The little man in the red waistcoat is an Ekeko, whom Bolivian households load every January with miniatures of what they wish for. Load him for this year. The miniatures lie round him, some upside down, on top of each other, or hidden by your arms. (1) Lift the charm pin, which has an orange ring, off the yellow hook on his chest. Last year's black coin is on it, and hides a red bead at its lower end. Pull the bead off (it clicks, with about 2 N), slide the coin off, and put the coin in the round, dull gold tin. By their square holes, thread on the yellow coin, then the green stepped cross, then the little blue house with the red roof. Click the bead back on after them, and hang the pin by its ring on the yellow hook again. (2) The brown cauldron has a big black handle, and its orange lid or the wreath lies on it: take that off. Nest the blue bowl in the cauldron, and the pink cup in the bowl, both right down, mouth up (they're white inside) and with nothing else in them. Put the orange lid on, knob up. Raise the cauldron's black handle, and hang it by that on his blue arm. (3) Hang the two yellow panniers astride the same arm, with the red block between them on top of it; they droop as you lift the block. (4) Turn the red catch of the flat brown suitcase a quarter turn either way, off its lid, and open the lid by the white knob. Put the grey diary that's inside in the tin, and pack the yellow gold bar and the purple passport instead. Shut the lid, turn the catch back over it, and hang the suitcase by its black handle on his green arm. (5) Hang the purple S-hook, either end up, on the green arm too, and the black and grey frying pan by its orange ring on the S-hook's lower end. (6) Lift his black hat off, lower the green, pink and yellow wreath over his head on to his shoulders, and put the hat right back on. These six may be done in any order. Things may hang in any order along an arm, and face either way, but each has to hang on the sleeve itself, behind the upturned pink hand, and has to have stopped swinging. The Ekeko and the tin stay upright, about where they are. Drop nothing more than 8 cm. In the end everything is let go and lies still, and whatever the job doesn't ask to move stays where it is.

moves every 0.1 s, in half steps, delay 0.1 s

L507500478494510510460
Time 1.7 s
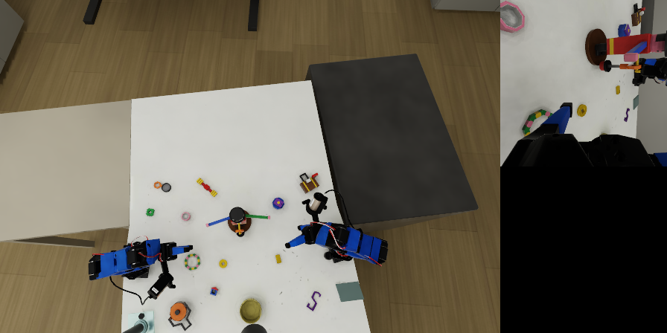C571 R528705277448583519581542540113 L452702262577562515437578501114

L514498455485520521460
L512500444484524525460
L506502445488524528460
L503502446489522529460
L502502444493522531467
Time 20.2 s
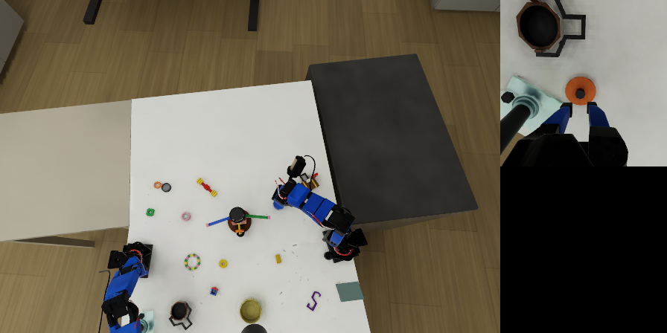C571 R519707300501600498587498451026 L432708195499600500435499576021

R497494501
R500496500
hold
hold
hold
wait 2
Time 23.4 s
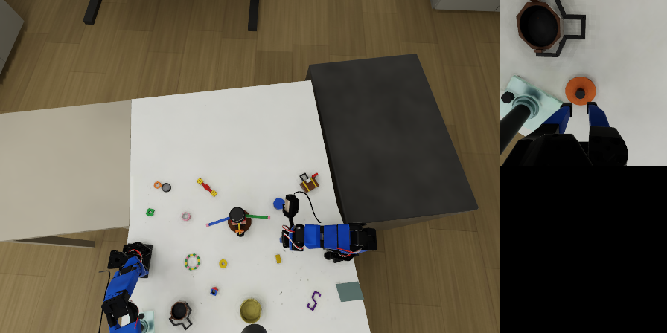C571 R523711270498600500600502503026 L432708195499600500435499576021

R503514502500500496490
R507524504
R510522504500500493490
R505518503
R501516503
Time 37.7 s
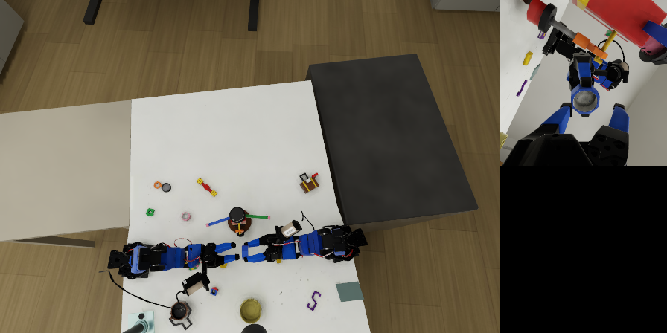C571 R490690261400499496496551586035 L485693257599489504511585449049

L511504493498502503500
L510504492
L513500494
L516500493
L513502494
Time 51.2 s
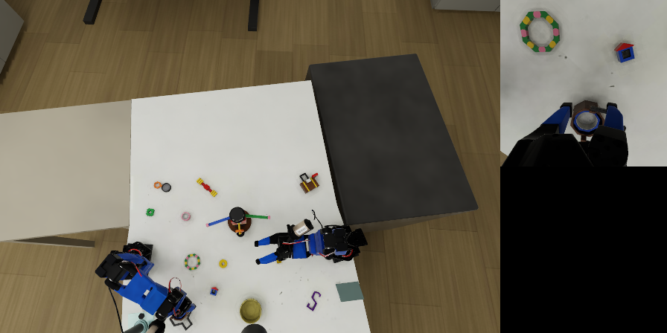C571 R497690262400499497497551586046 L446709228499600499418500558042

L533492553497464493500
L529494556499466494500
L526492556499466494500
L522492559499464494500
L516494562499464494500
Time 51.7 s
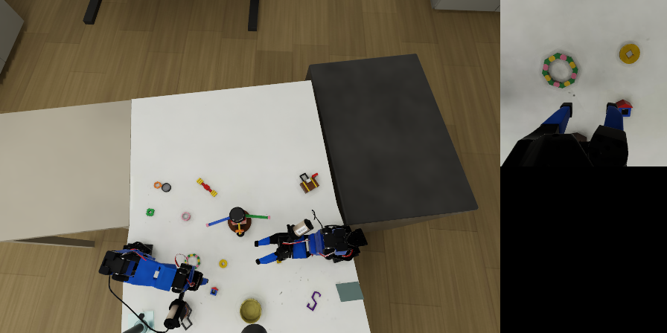C571 R497690262400499497497551586046 L453709243499600499404500528042

L513494562499464494500
L507496561500464496500
L503496560500466496500
L497498562500466496500
L494498562500464496500
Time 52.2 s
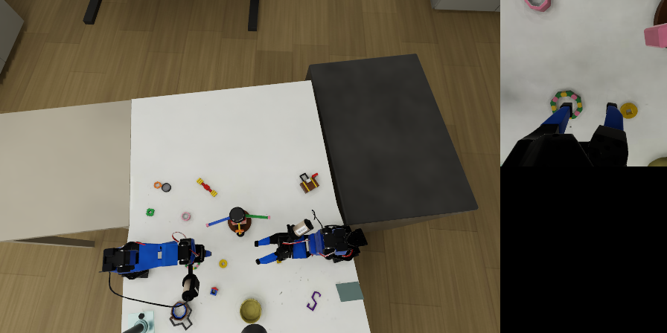C571 R497690262400499497497551586046 L454709259500600499400500495042

L489496559500464496500
L486494560501466494500
L480496558502466497500
L479496557502464497500
L488496535503480495500
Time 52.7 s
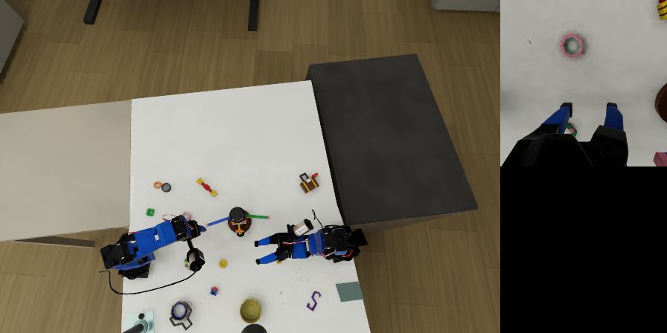C571 R497690262400499497497551586046 L448709275500600499409499459042

L488496528502484497500
L482496533502478497500
L481494535502478497500
L492494521502490497500
L494494517503492495500
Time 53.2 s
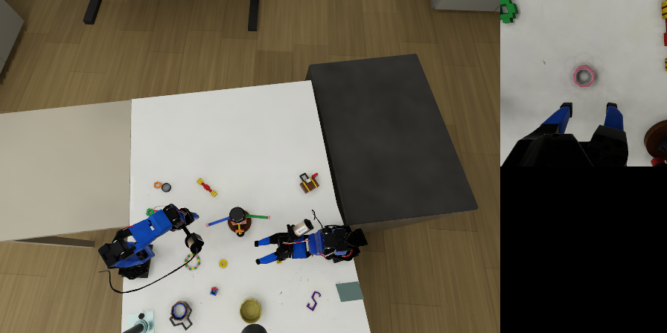C571 R497690262400499497497551586046 L444710281500600498416499445042

L491494518503490495500
L491494518505488496500
L493494515502490497500
L495494516505492496500
L495492516505492496500
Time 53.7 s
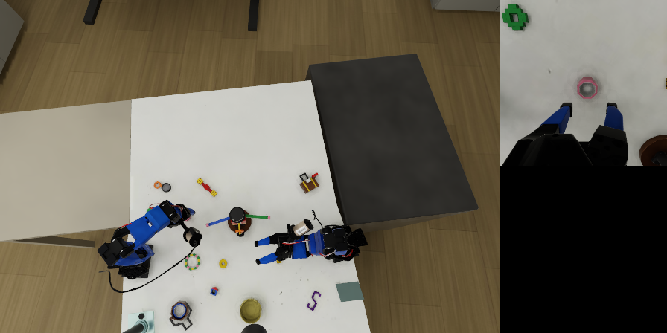C571 R497690262400499497497551586046 L441710284500600498421499439042

L493492515505492496500
L494494513504494498500
L499494509
L503494507
L504494505
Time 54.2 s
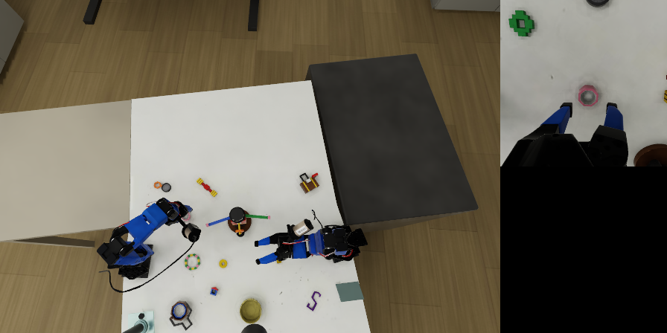C571 R497690262400499497497551586046 L439710286500600498424499434042

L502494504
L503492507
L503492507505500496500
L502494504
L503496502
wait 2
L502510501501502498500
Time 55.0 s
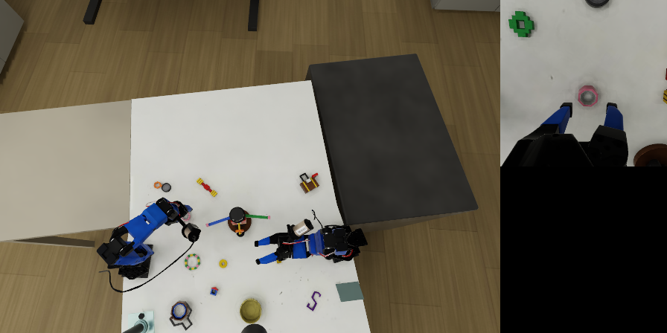C571 R497690262400499497497551586046 L439710286500600499424500435042

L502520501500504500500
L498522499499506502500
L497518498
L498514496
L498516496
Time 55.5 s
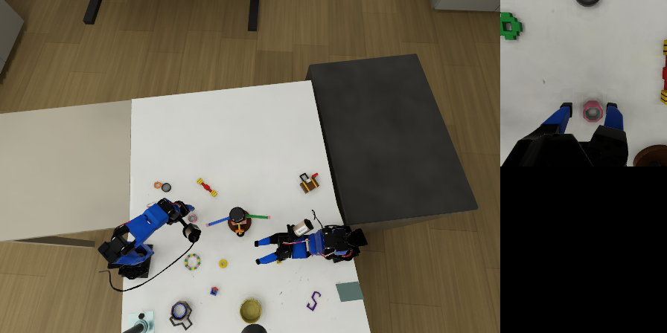C571 R497690262400499497497551586046 L440713287503600501423503437042

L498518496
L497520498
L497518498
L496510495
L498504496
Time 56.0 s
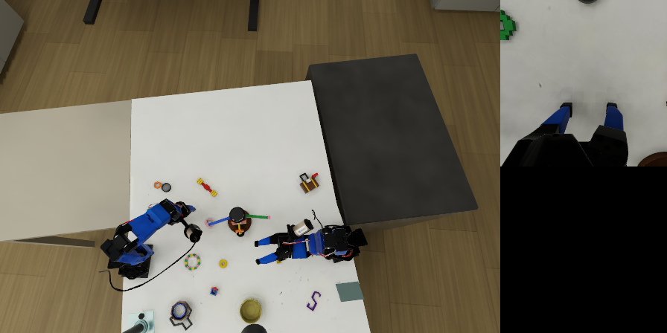C571 R497690262400499497497551586046 L440716287503600501423503437042

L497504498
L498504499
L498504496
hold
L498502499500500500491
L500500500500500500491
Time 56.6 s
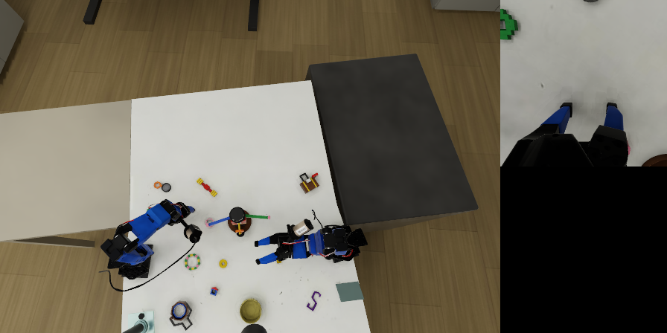C571 R497690262400499497497551586046 L440717287502600501422502437039

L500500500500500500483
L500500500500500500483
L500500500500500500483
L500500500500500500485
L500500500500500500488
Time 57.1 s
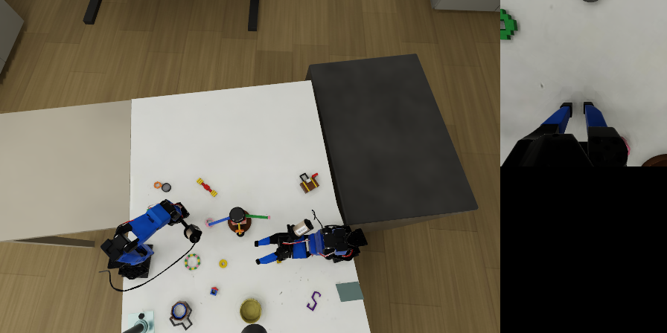C571 R497690262400499497497551586046 L440717287502600501422502437014

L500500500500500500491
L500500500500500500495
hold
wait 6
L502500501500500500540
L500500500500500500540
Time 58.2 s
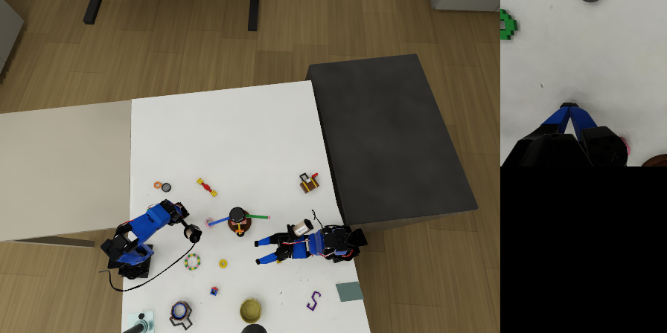C571 R497690262400499497497551586046 L440717287502600501422502437004

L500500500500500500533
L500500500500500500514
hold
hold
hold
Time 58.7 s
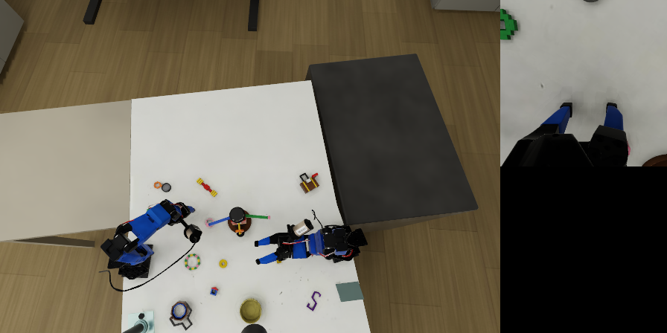C571 R497690262400499497497551586046 L440717287502600500422502437042

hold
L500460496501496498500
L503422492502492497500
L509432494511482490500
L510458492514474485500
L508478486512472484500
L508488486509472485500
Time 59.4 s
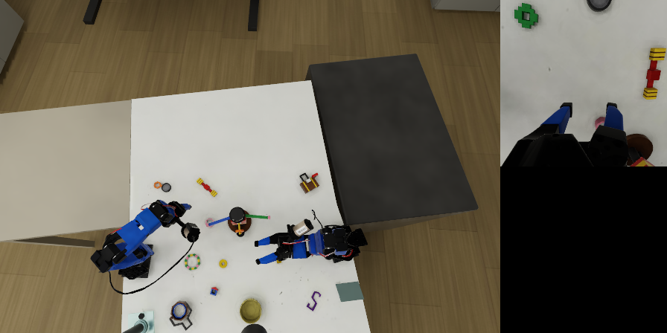C571 R497690262400499497497551586046 L441704285510599509438513423042

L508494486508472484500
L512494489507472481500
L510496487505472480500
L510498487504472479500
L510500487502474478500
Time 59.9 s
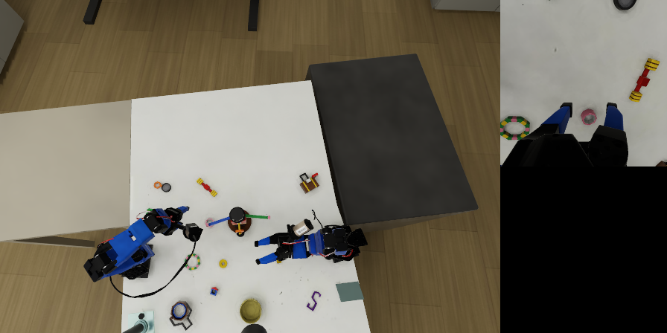C571 R497690262400499497497551586046 L443703283522596519466526410042

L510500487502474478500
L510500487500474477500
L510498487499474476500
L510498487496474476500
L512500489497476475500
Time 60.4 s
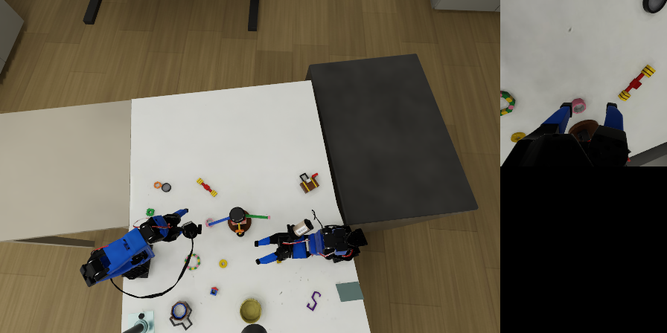C571 R497690262400499497497551586046 L445703281535590526495530405042

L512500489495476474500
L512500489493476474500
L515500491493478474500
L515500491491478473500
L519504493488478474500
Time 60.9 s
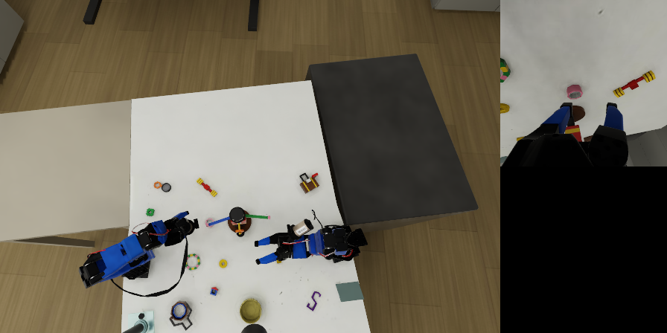C571 R497690262400499497497551586046 L448703279549581532526521406042

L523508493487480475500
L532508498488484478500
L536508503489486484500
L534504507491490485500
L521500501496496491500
